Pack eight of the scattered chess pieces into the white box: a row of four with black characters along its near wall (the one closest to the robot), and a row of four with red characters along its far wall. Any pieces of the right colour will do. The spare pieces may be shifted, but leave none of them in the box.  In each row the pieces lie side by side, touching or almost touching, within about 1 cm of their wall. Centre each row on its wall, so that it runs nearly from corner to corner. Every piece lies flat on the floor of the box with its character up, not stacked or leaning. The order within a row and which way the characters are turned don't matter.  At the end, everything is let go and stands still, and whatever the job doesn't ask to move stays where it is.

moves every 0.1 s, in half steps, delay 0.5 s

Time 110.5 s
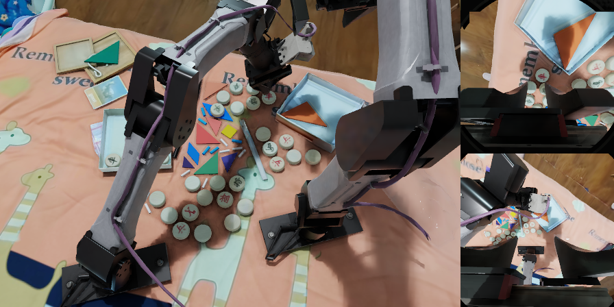C564 R540601363492589545597497522087 L526667383551585508510503401040

L517502494
L516502492
L516504492
L516504492
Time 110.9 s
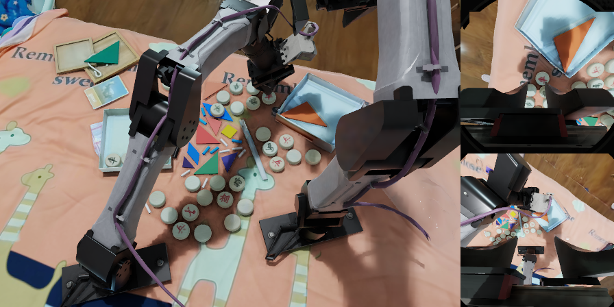C564 R540601363492589545597497522087 L528668383552585506510501400040

L516504492
L516504492
L516504492
L516504492
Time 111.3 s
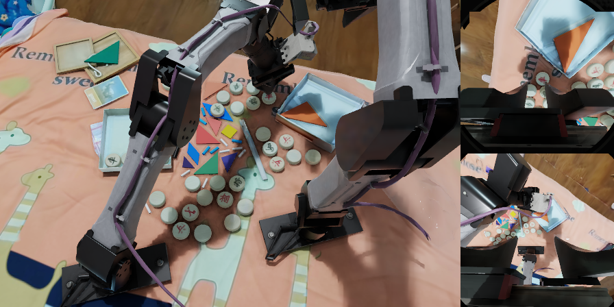C564 R540601363492589545597497522087 L528668383553585506510502400040

L516504492
L514504492
L510502494
L507500496
L505500497
L505500497
L505500497
L505500497
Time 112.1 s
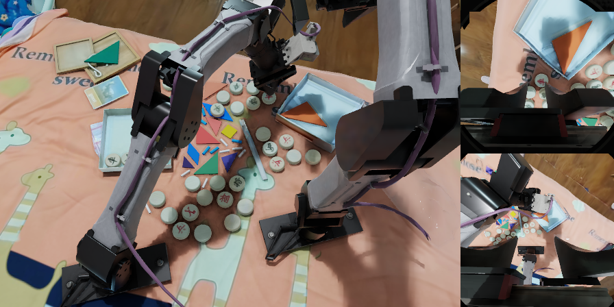C564 R540601363492589545597497522087 L529668382553585505509501400040

L505500497
L505500497
L505500497
L505500497
L505500497
L503506486495502503508
L500512477492502505508
L502512480493502504505
L503512489
L499514491
L499520494
L497526492495500503500
L497532492495500503500
